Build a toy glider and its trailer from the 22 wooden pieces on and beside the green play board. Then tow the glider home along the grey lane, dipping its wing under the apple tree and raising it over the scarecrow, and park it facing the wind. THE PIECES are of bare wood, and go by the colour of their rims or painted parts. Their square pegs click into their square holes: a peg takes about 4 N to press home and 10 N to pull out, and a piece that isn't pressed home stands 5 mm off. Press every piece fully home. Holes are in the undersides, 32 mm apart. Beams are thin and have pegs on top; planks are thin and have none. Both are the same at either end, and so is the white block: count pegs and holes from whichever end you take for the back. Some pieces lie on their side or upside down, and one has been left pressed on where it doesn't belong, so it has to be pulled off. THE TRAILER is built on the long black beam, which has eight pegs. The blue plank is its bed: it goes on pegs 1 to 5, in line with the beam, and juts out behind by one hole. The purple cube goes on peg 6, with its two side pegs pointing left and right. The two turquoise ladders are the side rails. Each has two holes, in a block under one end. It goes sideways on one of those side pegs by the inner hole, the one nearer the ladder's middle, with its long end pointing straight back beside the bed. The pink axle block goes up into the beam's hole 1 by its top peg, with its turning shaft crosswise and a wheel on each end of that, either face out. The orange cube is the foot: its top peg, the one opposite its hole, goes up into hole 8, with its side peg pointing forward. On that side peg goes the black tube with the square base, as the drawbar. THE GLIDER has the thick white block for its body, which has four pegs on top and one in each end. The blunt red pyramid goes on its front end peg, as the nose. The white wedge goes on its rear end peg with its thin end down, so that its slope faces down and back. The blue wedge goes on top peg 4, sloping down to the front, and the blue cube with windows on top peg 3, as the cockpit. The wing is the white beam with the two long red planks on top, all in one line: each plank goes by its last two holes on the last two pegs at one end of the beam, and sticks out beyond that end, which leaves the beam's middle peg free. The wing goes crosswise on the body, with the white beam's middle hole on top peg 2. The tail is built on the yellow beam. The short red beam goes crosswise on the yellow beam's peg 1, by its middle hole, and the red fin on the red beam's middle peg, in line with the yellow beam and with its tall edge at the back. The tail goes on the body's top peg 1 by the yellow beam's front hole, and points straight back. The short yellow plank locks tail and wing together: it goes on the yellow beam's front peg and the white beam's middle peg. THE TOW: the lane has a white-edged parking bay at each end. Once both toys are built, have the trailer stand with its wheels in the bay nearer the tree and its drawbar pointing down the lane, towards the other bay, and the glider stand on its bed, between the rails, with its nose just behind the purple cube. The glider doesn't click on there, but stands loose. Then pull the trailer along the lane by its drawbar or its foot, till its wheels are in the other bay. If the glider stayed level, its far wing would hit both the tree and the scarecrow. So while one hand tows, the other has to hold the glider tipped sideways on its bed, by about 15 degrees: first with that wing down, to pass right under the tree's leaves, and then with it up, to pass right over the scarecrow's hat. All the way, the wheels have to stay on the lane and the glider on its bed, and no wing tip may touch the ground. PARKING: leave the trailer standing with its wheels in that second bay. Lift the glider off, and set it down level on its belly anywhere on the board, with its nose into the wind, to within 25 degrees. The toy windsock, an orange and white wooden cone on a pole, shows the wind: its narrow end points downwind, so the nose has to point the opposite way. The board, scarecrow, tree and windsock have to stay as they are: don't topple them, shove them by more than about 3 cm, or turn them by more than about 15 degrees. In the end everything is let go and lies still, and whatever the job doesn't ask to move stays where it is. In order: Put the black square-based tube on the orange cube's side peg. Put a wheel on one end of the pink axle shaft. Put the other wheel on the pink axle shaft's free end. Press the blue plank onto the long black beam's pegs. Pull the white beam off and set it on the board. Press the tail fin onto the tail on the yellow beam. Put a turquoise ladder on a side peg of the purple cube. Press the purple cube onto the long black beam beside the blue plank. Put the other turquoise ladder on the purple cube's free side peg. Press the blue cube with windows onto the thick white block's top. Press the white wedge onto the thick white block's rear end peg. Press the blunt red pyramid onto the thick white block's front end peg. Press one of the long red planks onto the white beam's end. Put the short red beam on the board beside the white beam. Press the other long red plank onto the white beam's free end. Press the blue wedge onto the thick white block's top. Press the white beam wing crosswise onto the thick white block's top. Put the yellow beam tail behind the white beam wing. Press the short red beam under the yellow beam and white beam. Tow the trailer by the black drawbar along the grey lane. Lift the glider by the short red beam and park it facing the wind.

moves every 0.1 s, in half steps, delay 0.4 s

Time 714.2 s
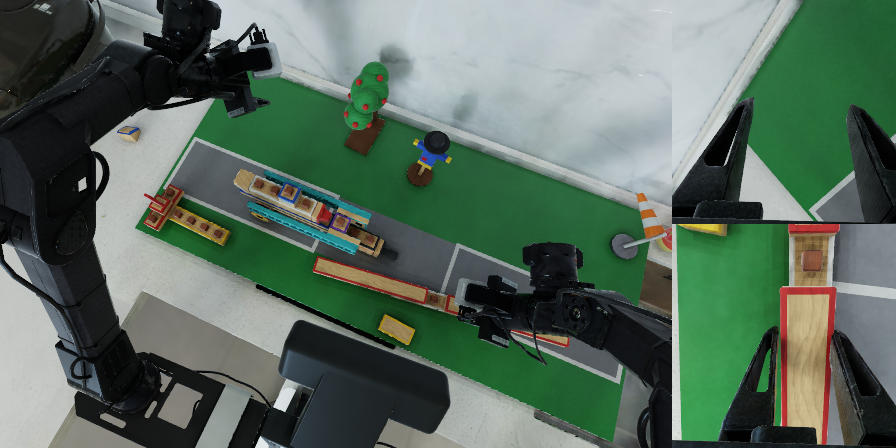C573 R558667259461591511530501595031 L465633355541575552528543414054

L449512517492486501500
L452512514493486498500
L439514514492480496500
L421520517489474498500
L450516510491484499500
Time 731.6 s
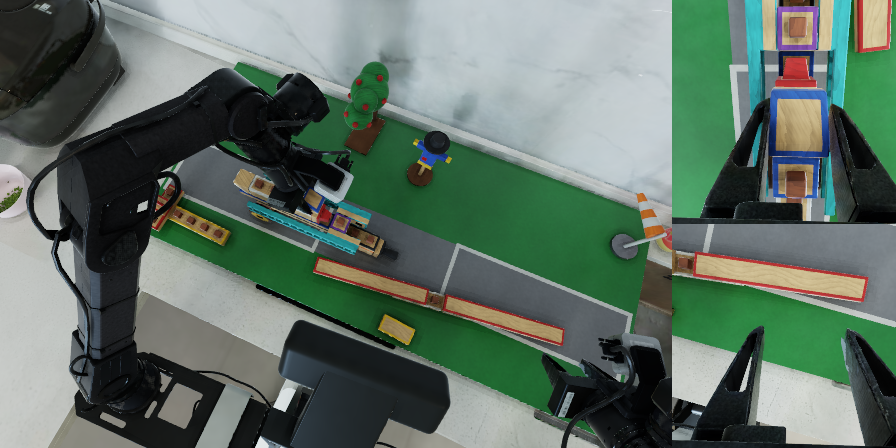C573 R582636238508585551599500485049 L489646303534593485459500409031

L496504501
L498508501
L498514501
L498512501
L498508501
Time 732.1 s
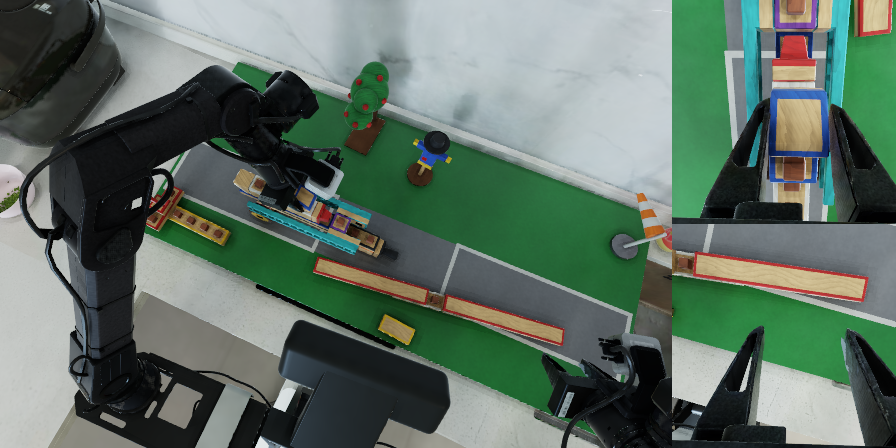C573 R582636238508585551599500485049 L488646303534593484459500409031

L498508501
L498508501
L498508501
L498508501
L498508501
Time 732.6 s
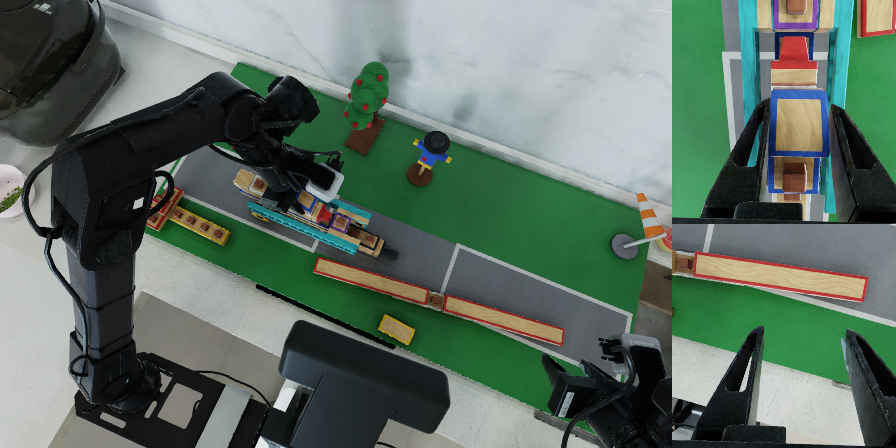C573 R582636238508585551599500485049 L488648303534593484459500409031

L498506501
L498506501
L496506501
L496506501
L496506501
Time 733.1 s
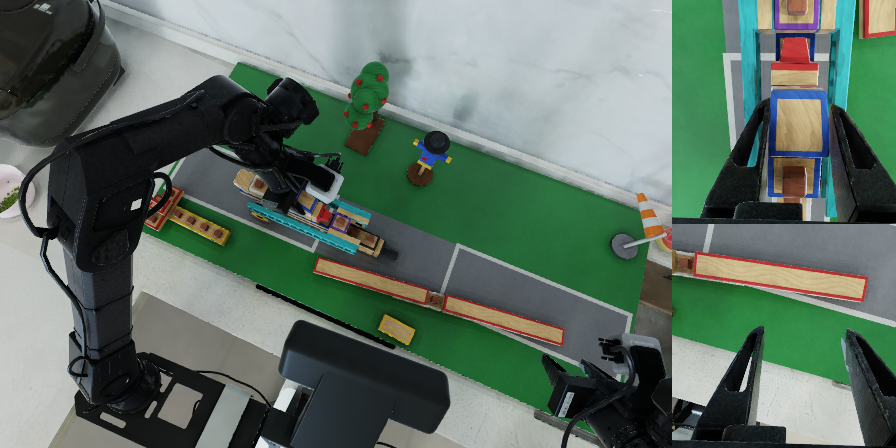C573 R582636238508585551599500485049 L488649303535592485459501409031

L498506501
L497504499
L497504499
L497504499
L497504499
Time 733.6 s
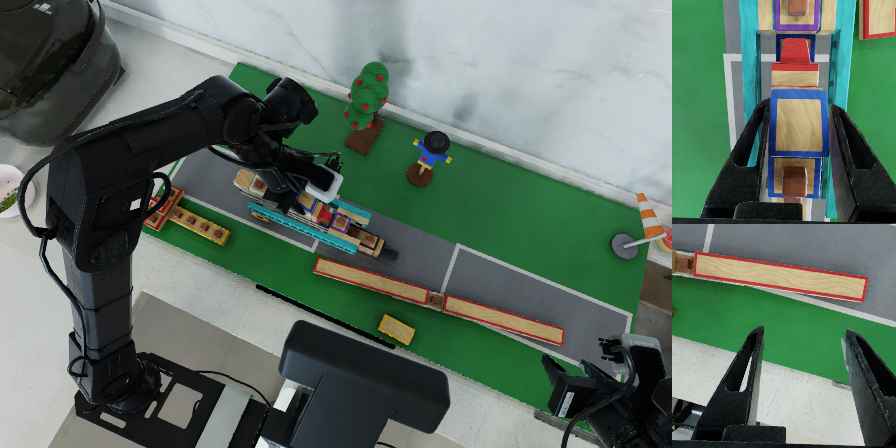C573 R582636238508585551599500485049 L488649303536592485459501409031

L498504501
L498504501
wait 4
L499496503
L497490503499498503490
L498486505
L498484507
L501486502
L505484502502500495490
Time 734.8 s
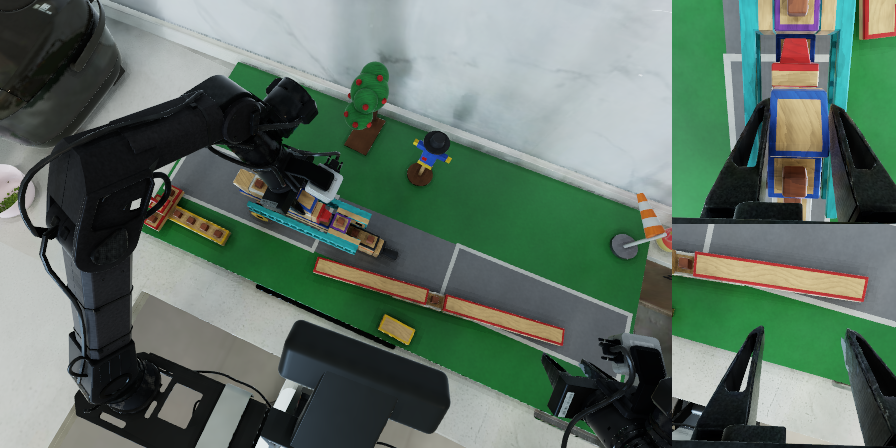C573 R582636238508585551599500485049 L488649303535592484459500409031

L507484502504500492490
L507486502504500492490
L506488500504500494490
L506490500
L506492500
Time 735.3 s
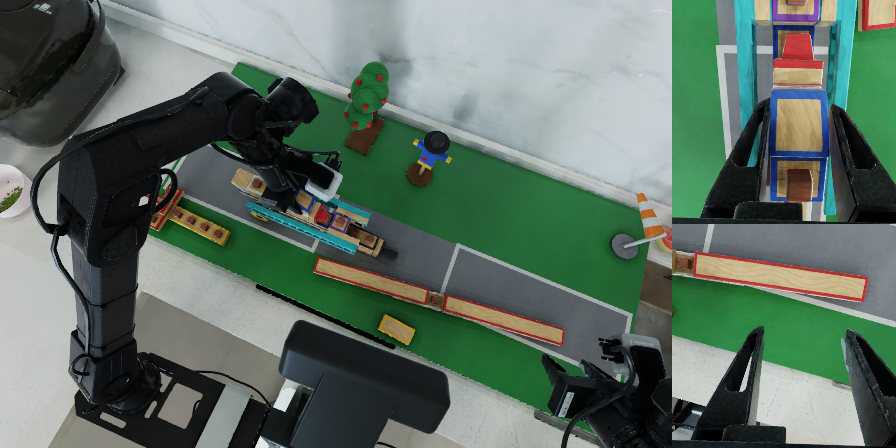C573 R582636238508585551599500485049 L487650303533593483460497408031

L508494499
L508494499
L506492500
L506490500
L508490499
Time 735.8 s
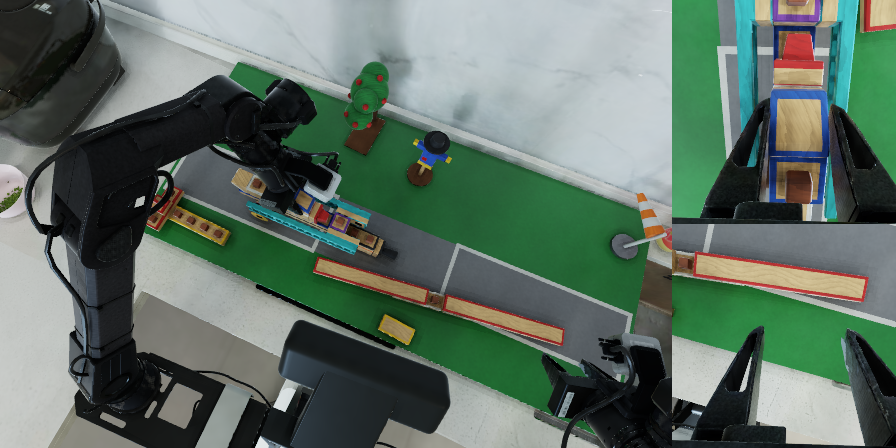C573 R582636238508585551599500485049 L487651303534593484460498408031

L508490499
L506490500
L506490500
L506492500
L504494500
L503496501
hold
L500504500498502501490
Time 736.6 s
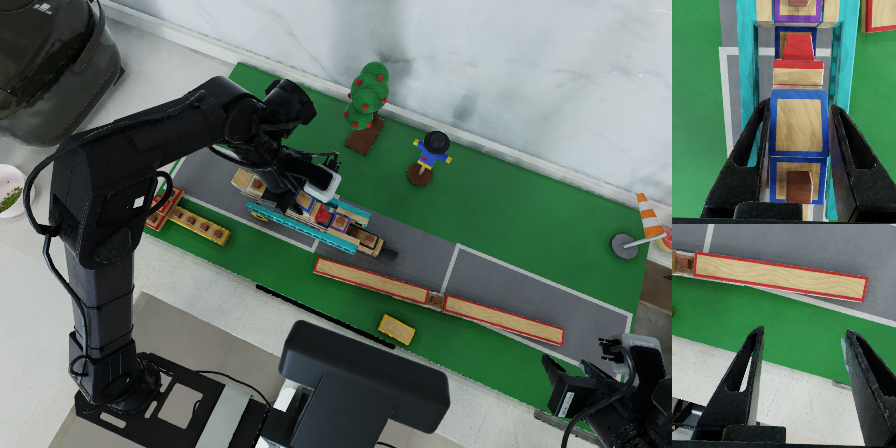C573 R582636238508585551599500485049 L487650304534593484460499408031

L497510499
L496512500
L496514500499500503490
L497518497498500505490
L496518495
L494518496
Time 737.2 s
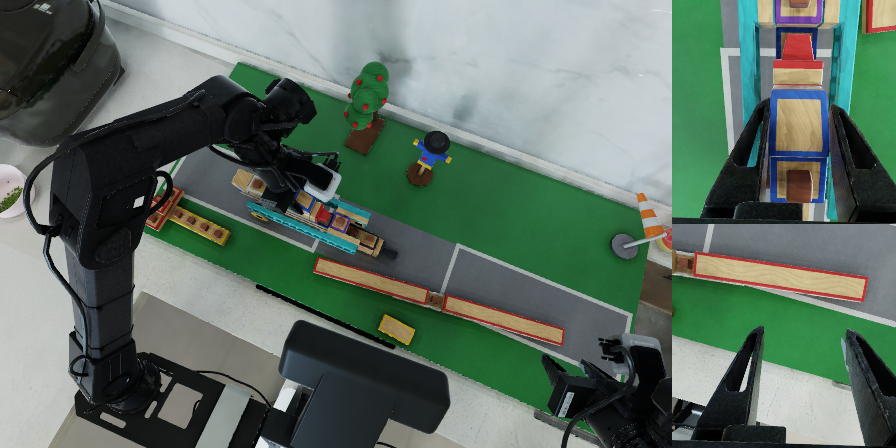C573 R582636238508585551599500485049 L487651304535593484460500409031

L494516496
L496516495495500504490
L496514495496500506490
L496514495496500506490
L496514495
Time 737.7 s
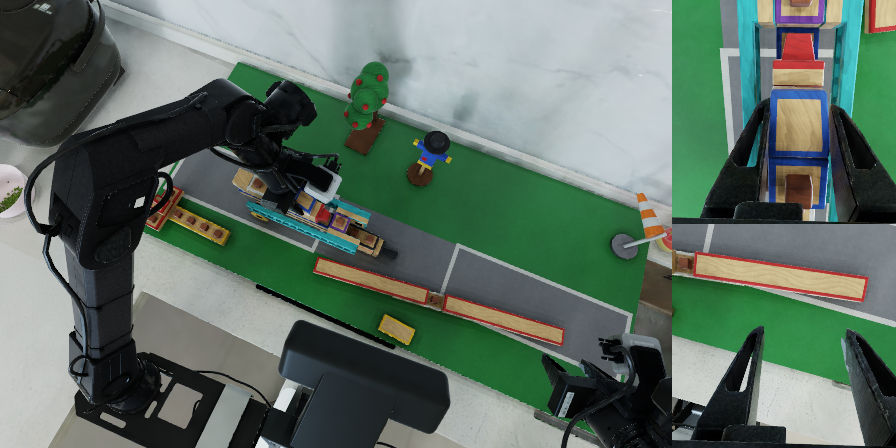C573 R582636238508585551599500485049 L487651304535593485460500409031

L495514498
L495514498
L497514497
L497514497
L496514495
